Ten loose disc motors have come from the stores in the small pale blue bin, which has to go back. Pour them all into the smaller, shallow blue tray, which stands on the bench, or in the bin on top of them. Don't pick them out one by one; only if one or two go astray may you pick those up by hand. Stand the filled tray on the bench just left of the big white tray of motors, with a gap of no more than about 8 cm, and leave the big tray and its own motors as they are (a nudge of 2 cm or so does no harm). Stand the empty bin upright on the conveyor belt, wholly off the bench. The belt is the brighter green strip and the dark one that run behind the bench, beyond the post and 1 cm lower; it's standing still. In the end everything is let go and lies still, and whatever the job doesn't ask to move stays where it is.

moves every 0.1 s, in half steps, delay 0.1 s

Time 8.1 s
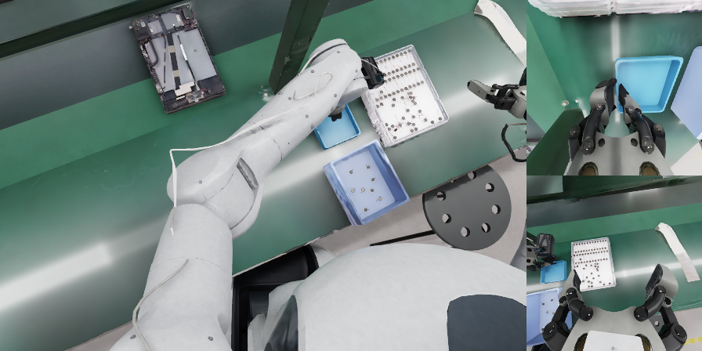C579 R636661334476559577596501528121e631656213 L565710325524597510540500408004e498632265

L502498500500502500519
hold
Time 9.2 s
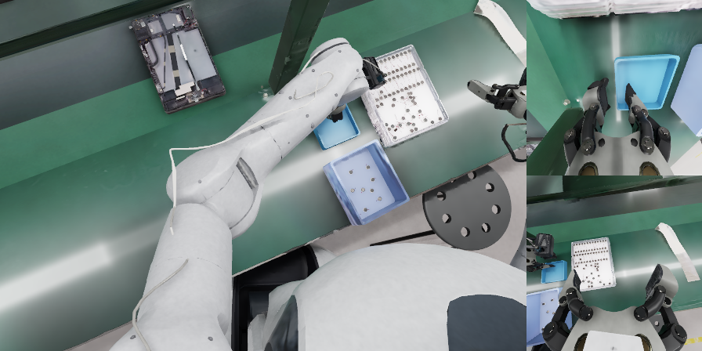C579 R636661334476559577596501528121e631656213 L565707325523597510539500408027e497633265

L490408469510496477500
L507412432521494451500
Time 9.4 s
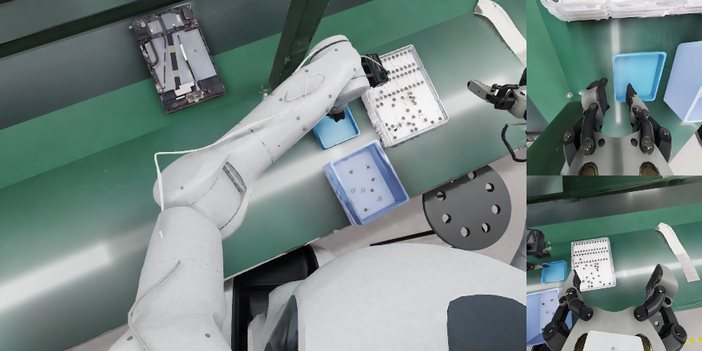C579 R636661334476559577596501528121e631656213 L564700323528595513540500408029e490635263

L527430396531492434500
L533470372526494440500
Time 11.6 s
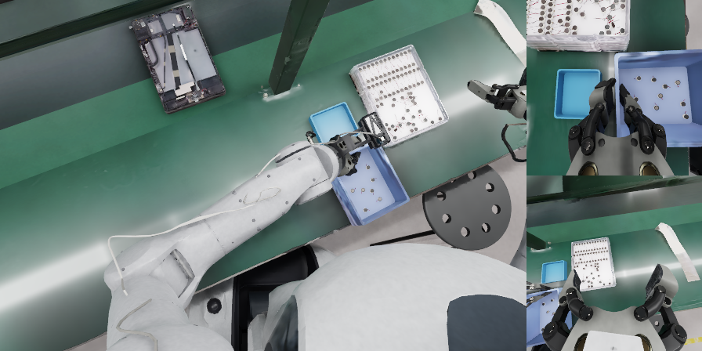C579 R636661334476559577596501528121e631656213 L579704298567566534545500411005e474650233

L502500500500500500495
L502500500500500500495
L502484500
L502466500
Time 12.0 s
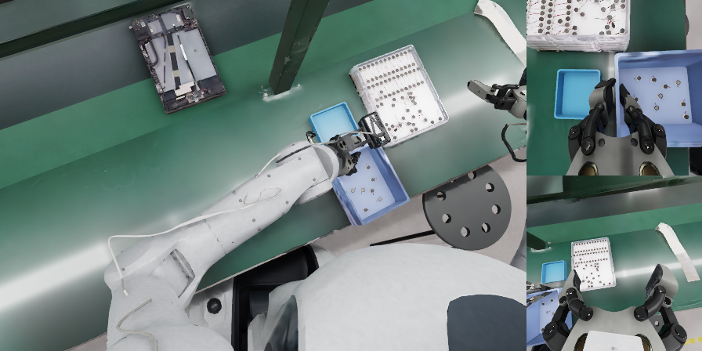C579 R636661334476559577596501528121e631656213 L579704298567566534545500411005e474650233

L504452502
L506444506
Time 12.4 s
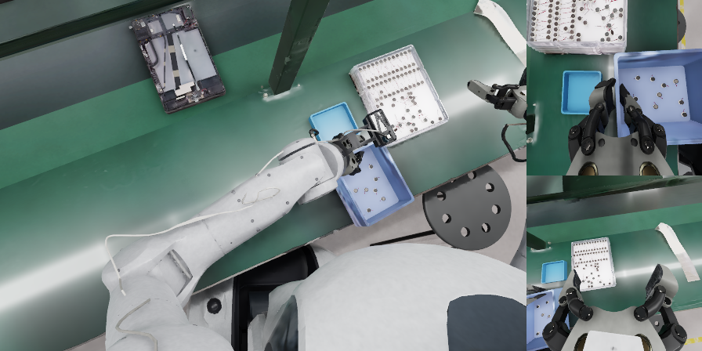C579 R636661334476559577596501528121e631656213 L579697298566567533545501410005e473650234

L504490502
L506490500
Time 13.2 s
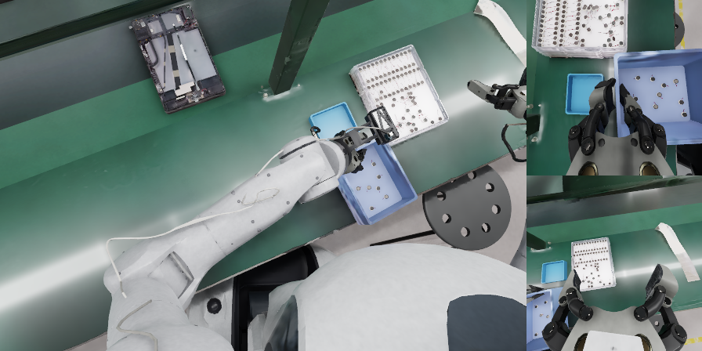C579 R636661334476559577596501528121e631656213 L580695298567566534545501411005e474650233

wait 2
L500490500504504506495
L500482500505510512495
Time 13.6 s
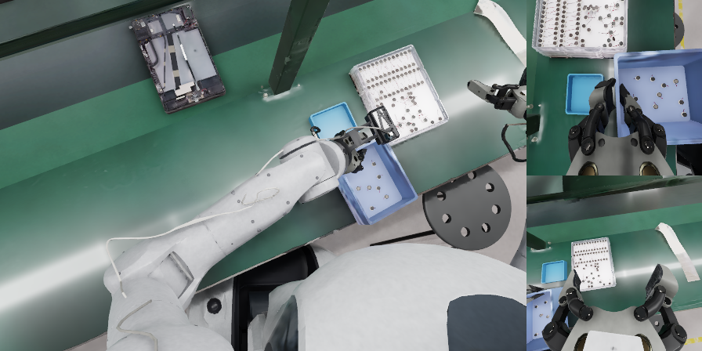C579 R636661334476559577596501528121e631656213 L579695298567566534544501410005e474650233

L504458504512524527495
L505442510517534537495
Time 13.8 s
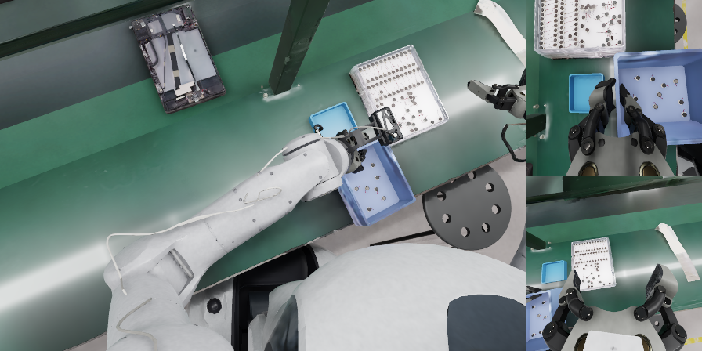C579 R636661334476559577596501528121e631656213 L579694298564570531539505408005e474649236

L513428519525544538495
L512430523528552536495
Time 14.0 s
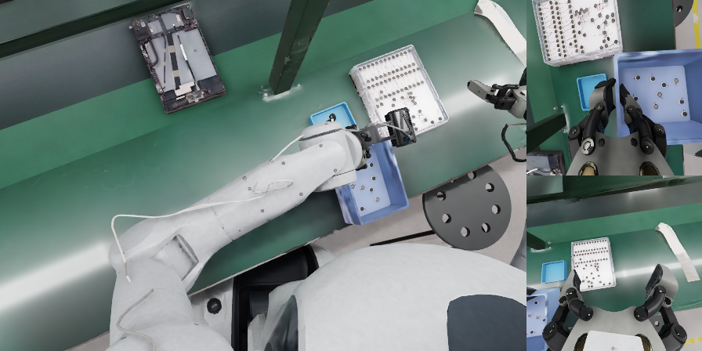C579 R636661334476559577596501528121e631656213 L579688298558577528525516404005e476647243

L512440527530554532495
L512448533532554528495
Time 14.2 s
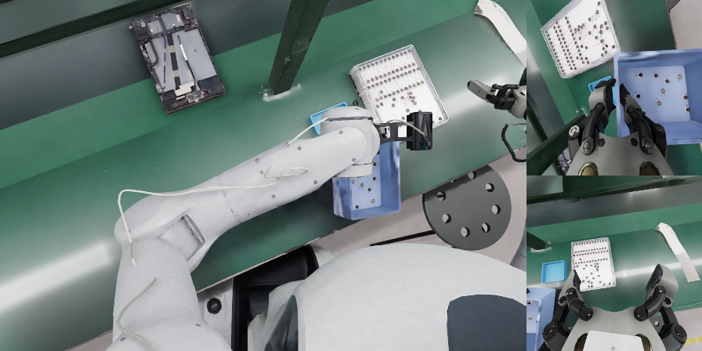C579 R636661334476559577596501528121e631656213 L581681300554581524503527404005e479642252

L508458531532556524495
L508460531535556520495
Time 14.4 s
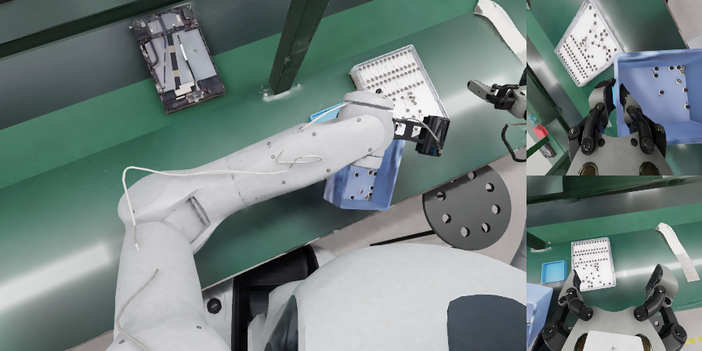C579 R636661334476559577596501528121e631656213 L582677302551583522480536409005e480638259

L508466533537554517495
L508470533537554515495
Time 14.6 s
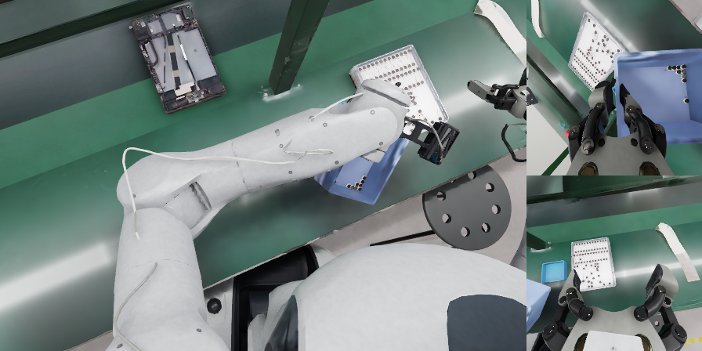C579 R636661334476559577596501528121e631656213 L583673304551583521459545420005e481633264

L506474534539554511495e478422557
L505478538542552507495e470408560
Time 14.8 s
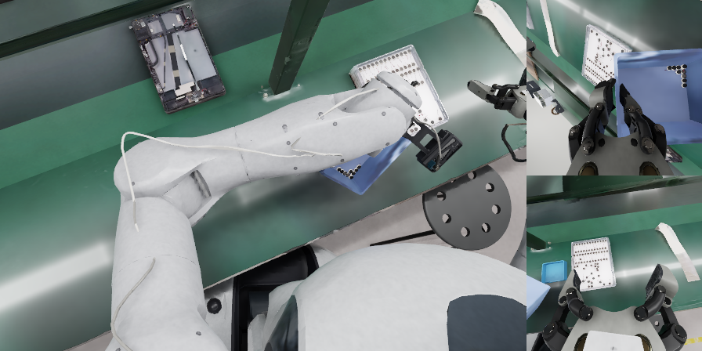C579 R636661334476559577596501528121e631656213 L585669306553582521443552437005e480627269

L501484542548550505495
L501488546552548502495
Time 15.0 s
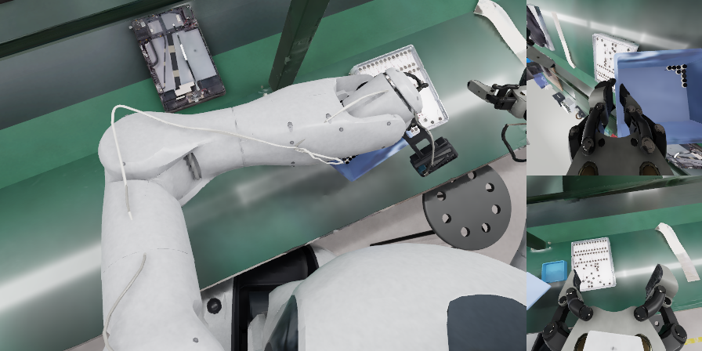C579 R636661334476559577596501528121e631656213 L587667309557580522432560458005e477618275

L503494540552544496495
L503498538555540490495e473444516
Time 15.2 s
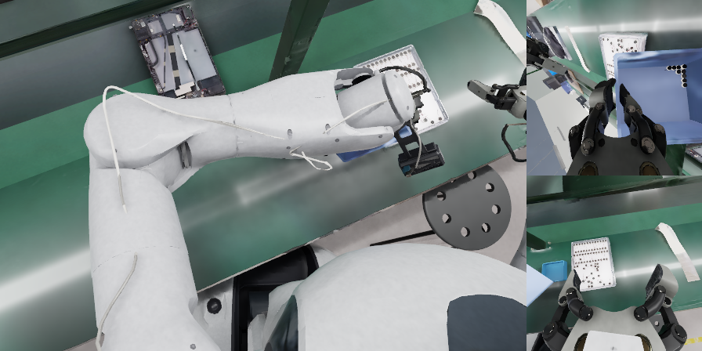C579 R636661334476559577596501528121e631656213 L588666312562574525428567482005e474612277

L500508530555534488495e474468506
L496516526553528486495
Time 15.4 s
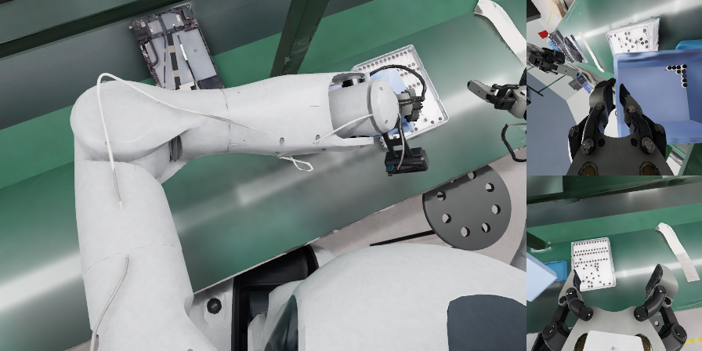C579 R636661334476559577596501528121e631656213 L590666315570565529431572505005e472608279

L495516518537518489495
L491516513524510496495
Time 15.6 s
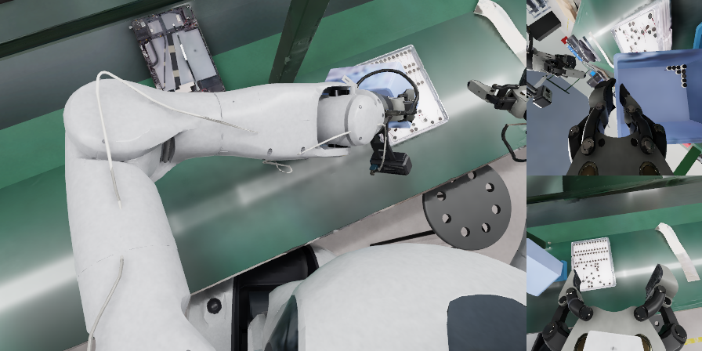C579 R636661334476559577596501528121e631656213 L590667316576556532436573524005e470607278

L493504516514502497495
L493498516506498498495
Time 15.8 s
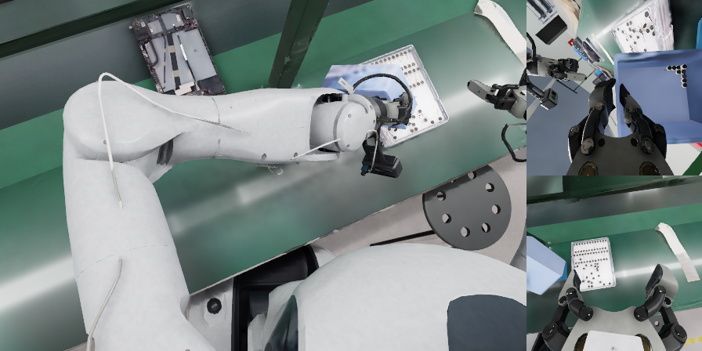C579 R636661334476559577596501528121e631656213 L590668316578554532438572530005e469607278

L495496514
L497496514
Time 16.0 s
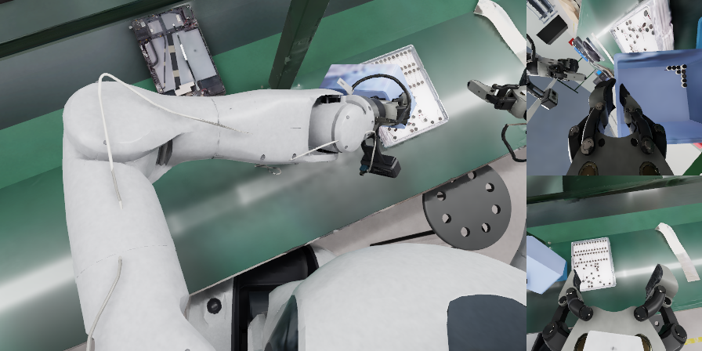C579 R636661334476559577596501528121e631656213 L590669316578553533438572531005e469607278

L497496514
L497496514
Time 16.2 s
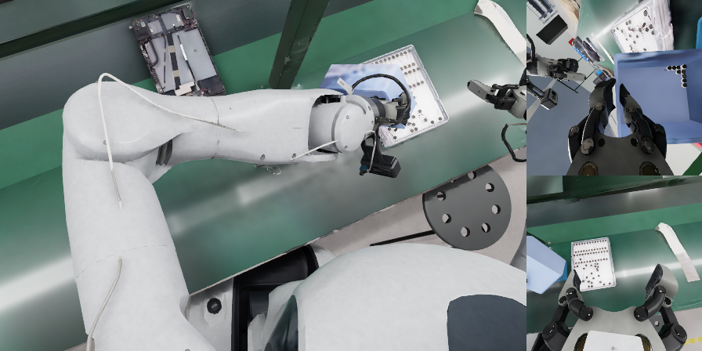C579 R636661334476559577596501528121e631656213 L590669316578553533438572531005e469607278

L497496510
L498496506
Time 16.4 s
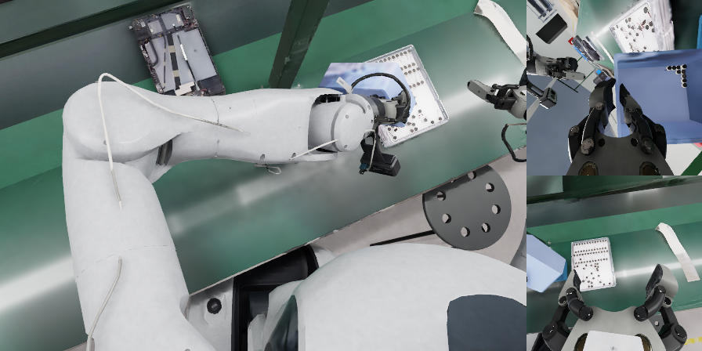C579 R636661334476559577596501528121e631656213 L589669317578553534438572531005e469607278

L498498504
hold
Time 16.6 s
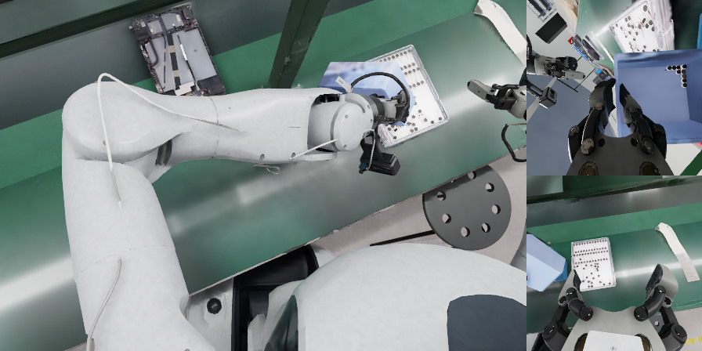C579 R636661334476559577596501528121e631656213 L589669318578553534438572531005e469607278

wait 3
L497502488508504497495
L494504476516508495495
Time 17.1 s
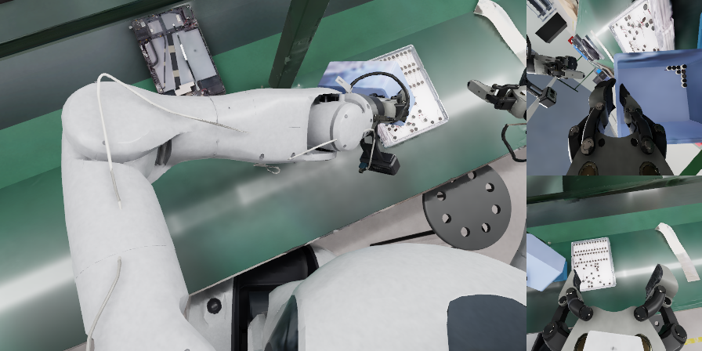C579 R636661334476559577596501528121e631656213 L589668318578553534438572531005e469607278

L487516459520510495495
L485522451524510494495
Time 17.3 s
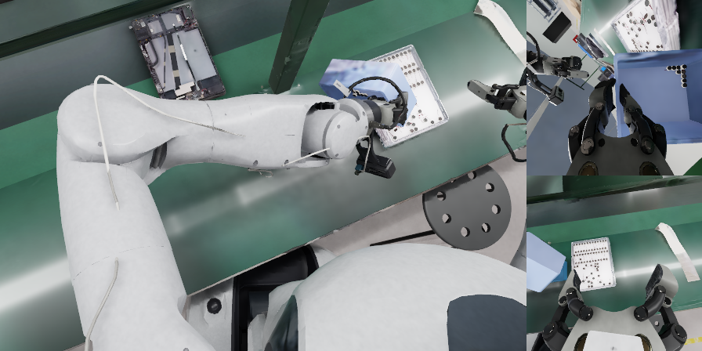C579 R636661334476559577596501528121e631656213 L588668316581547536441570540005e467608277

L487520455520508495495
L489520461514508497495
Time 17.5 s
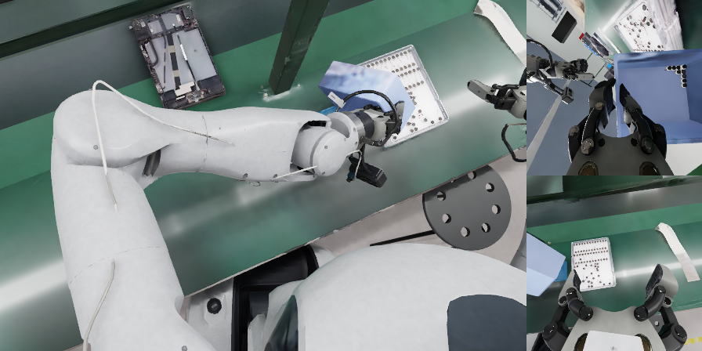C579 R636661334476559577596501528121e631656213 L587669312583542538444568548005e465609276

L492514471512506495495
L490514475512504497495
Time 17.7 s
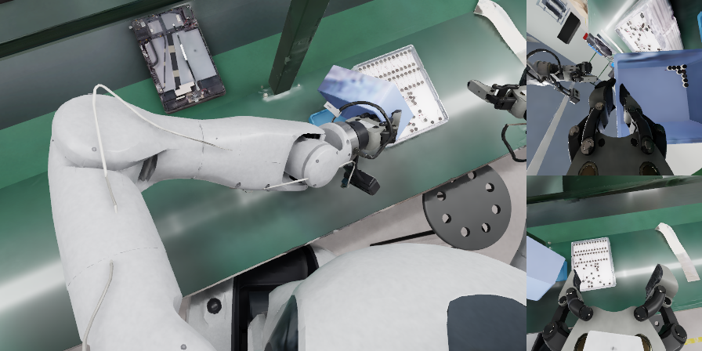C579 R636661334476559577596501528121e631656213 L586670309584538538447566553005e464610275

L490516473512504497495
L492514473512504495495
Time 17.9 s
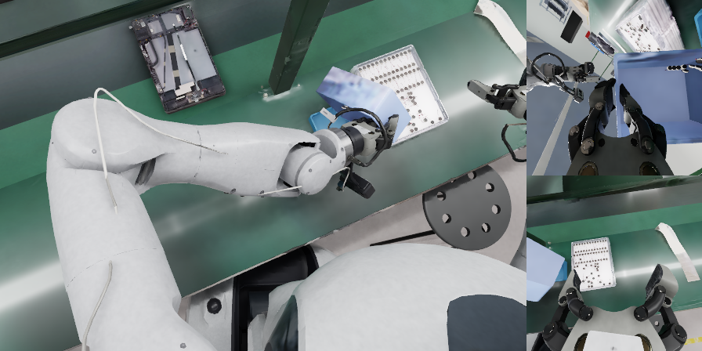C579 R636661334476559577596501528121e631656213 L585671307585535539448564557005e464612274

L492516473512504495495e508494507
L490516475512504497495e513488511
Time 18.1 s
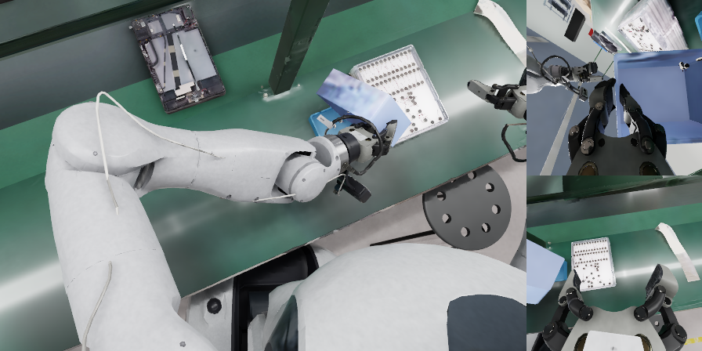C579 R636661334476559577596501528121e631656213 L585672305587531539451562561005e463612274

L491514479514504499495
L491512481514504495495
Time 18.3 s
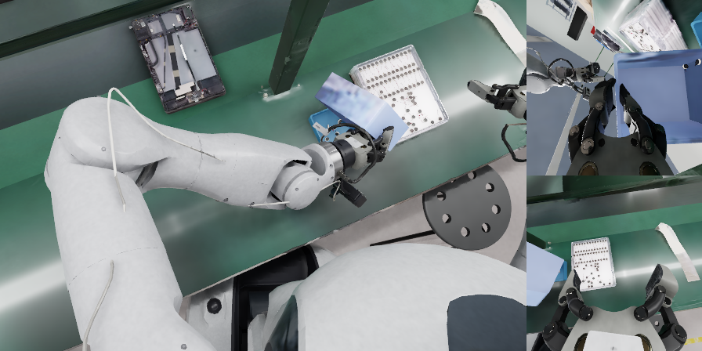C579 R636661334476559577596501528121e631656213 L584673302588528539452560564005e464611274

L489514479514502495495
L490520477512502495495e525492514
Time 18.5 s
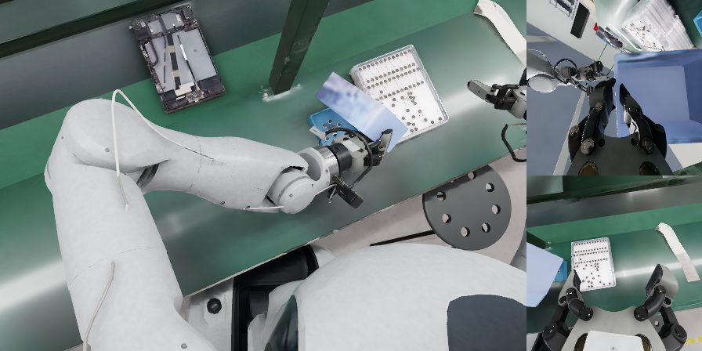C579 R636661334476559577596501528121e631656213 L583673301589523540455557568005e465612274

L489518479510502495495e533486518
L491514483512504497495
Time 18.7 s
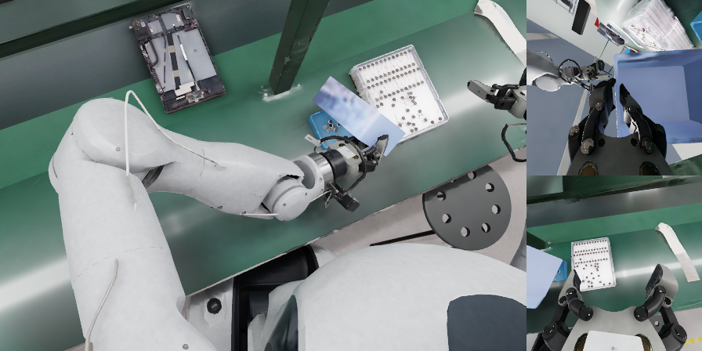C579 R636661334476559577596501528121e631656213 L582675299589519541456556570005e467612275

L495510492508502499495
L498508496e510498505
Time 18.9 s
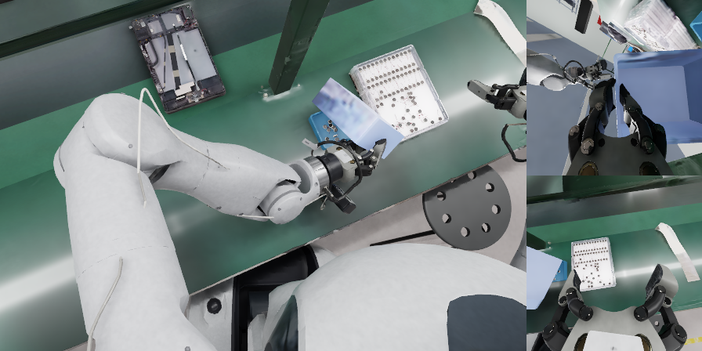C579 R636661334476559577596501528121e631656213 L581675298590516540458554573005e468611276

L500504496e508496505
hold
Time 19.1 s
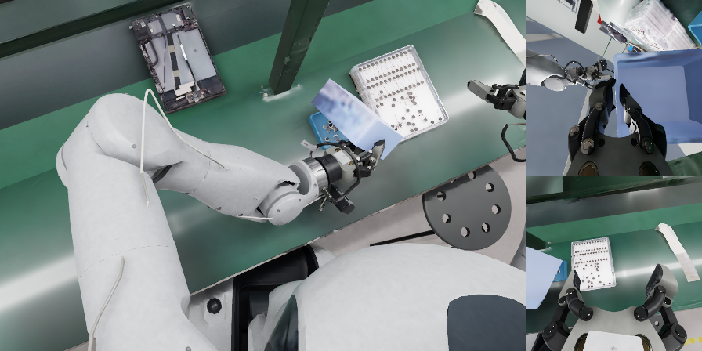C579 R636661334476559577596501528121e631656213 L581676297590516540458554573005e469611276

hold
hold
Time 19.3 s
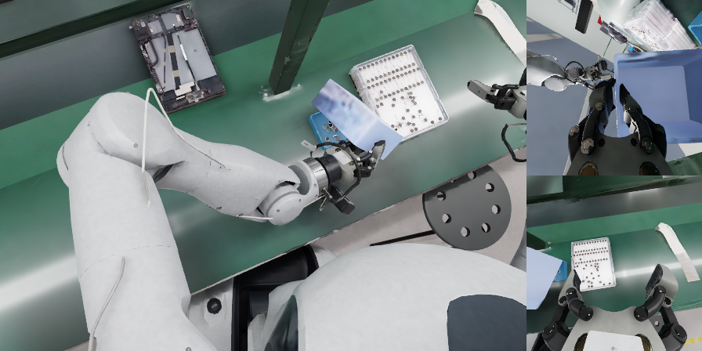C579 R636661334476559577596501528121e631656213 L581676297590516540458554573005e469611276

L494488500
L490476499500500502495
L460456497487498511495e469424516
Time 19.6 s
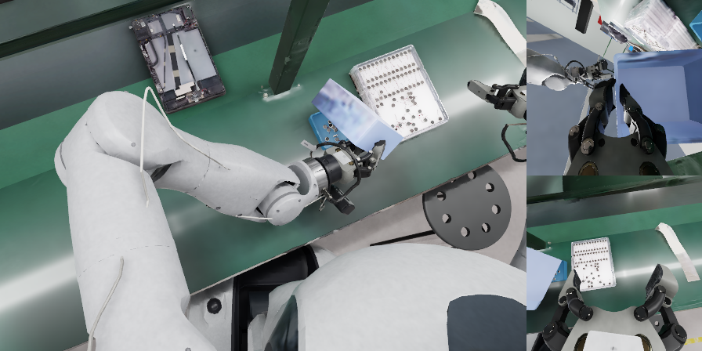C579 R636661334476559577596501528121e631656213 L581674297590516540458553573005e468609277

L432444493479496519495e445390512
L403460489460492533495
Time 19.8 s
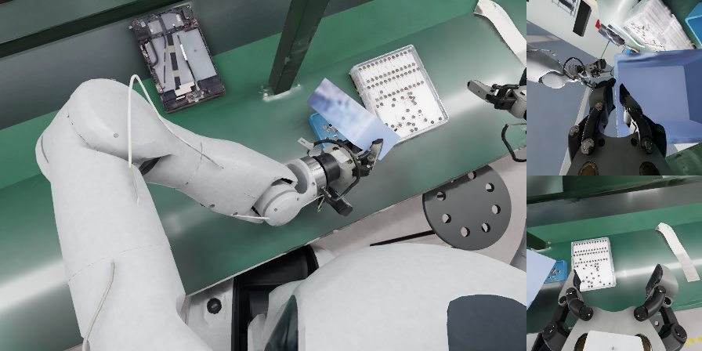C579 R636661334476559577596501528121e631656213 L576670296589523540454556569005e464602278

L387488486441486544495
L389496484435476544495
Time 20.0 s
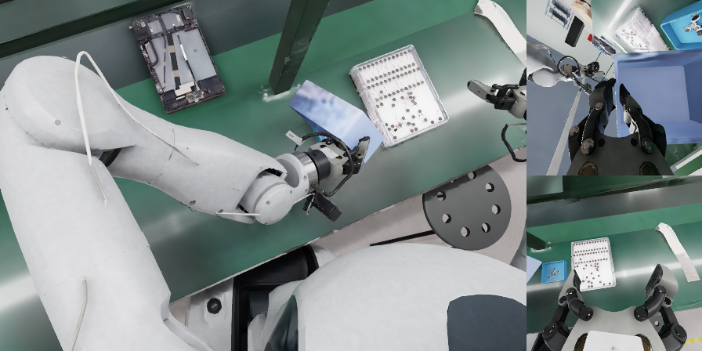C579 R636661334476559577596501528121e631656213 L565669295583542537444560557005e456590277

L403492489437470538495
L417492488438460530495e449460458
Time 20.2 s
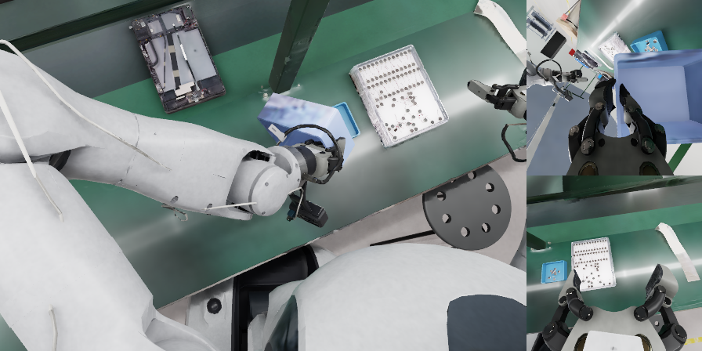C579 R636661334476559577596501528121e631656213 L554669293571564531429561535005e449580273

L420494492440450524495e454484463
L432496491443442512495
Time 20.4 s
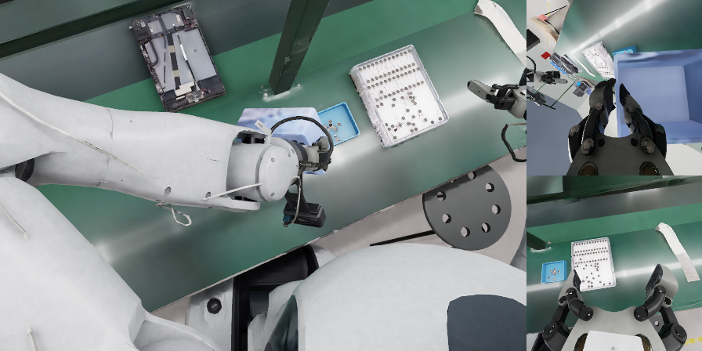C579 R636661334476559577596501528121e631656213 L544670291558577526419558509005e444576269

L438498494447436508495
L446500496452430501495
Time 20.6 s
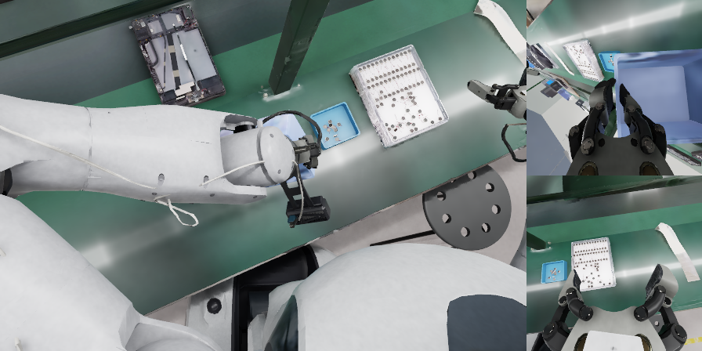C579 R636661334476559577596501528121e631656213 L537669290549585521417553480005e441576266

L450502495456426495495
L452506497459424491495e459538455
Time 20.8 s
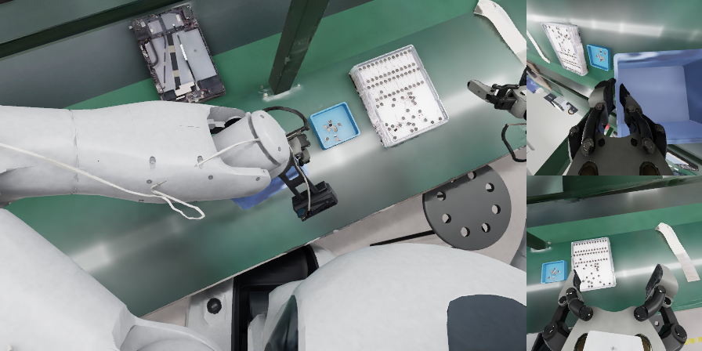C579 R636661334476559577596501528121e631656213 L532669290544588519427547451005e438578262

L454506495461424485495e457538449
L456506495463424477495
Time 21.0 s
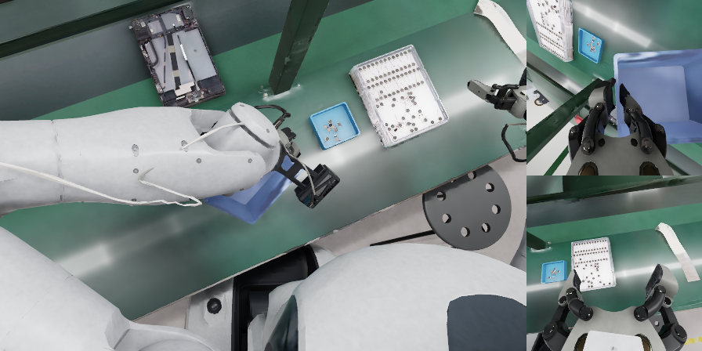C579 R636661334476559577596501528121e631656213 L527669290542589519445541427005e434581258

L452506495466424476495
L448508494466426470495
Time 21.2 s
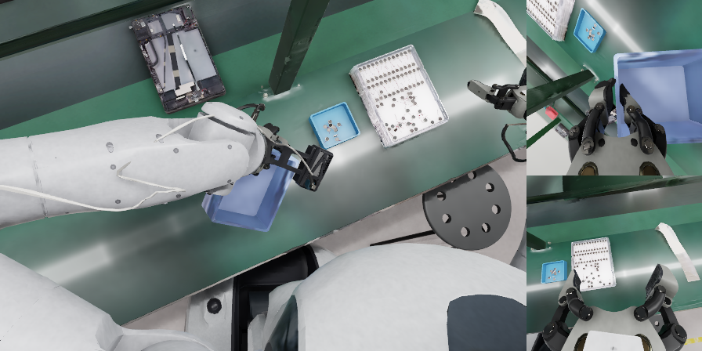C579 R636661334476559577596501528121e631656213 L523670290544588520471535411005e429583252

L446508496467428462495
L430510501469434452495e456514379
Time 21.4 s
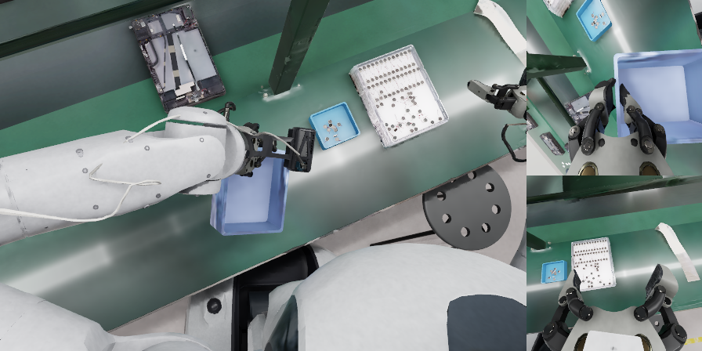C579 R636661334476559577596501528121e631656213 L518670290548585522499526403005e425584243

L411514506472438446495e465506375
L381520516479448454495
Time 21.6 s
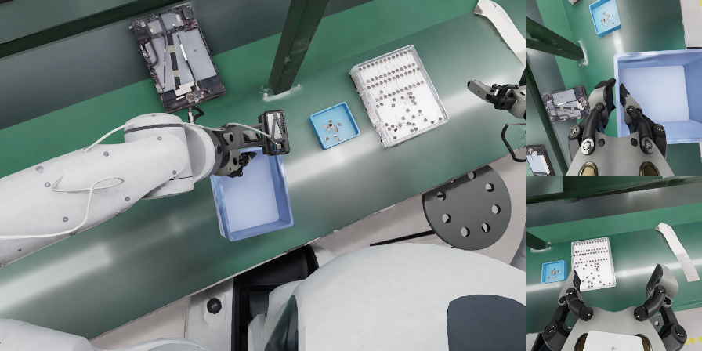C579 R636661334476559577596501528121e631656213 L512670290558577526524514404005e421585232

L366524521487460463495
L362526530493458479495
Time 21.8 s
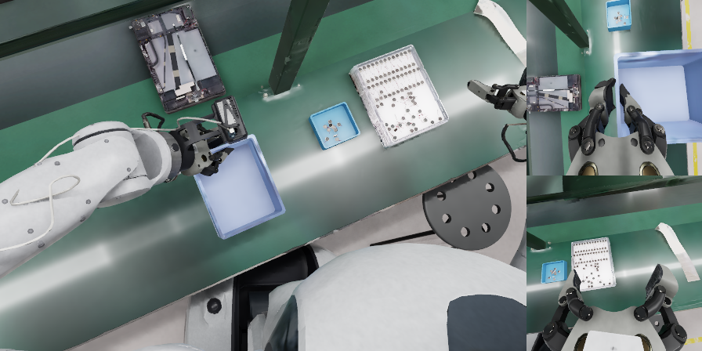C579 R636661334476559577596501528121e631656213 L500672292565569532540504409005e419584222

L361526536494450494495
L369522541498438498495
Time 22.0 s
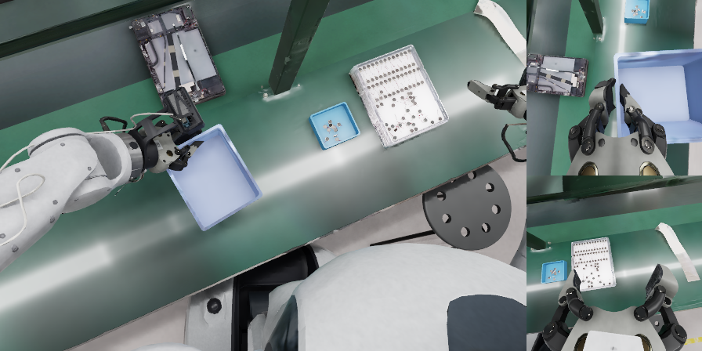C579 R636661334476559577596501528121e631656213 L486674296562567540554500416005e418583217

L371522543500428498495
L371524537498424496495
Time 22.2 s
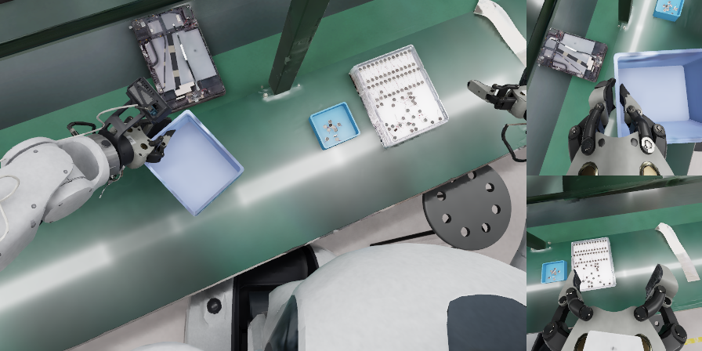C579 R636661334476559577596501528121e631656213 L473676301551567554572501431005e418582213

L373524537498424496495
L371524539498426498495
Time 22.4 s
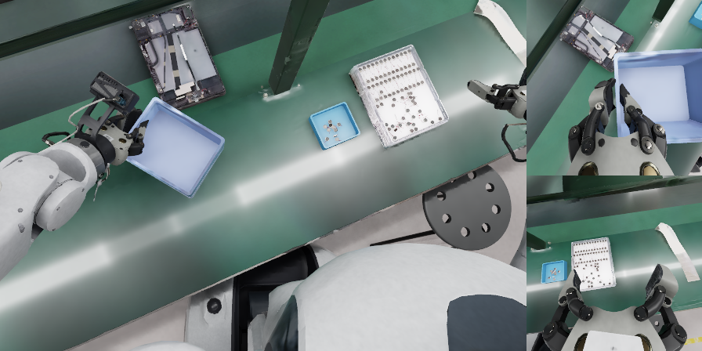C579 R636661334476559577596501528121e631656213 L459679306534567566589500454005e418582211

L373524539500426498495
L375524543502426498495
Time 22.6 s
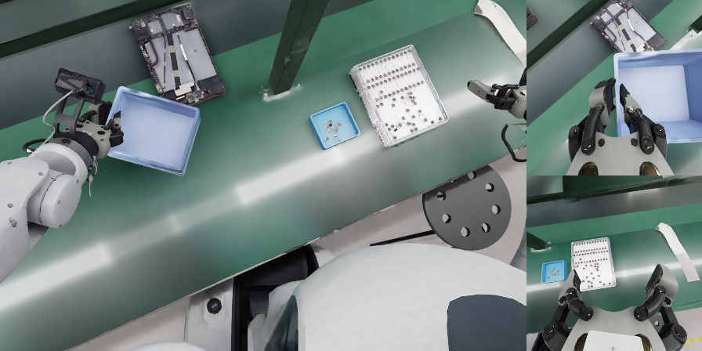C579 R636661334476559577596501528121e631656213 L446681311515567573598500480005e418582212

L377524544500428498495
L381536542500440498495
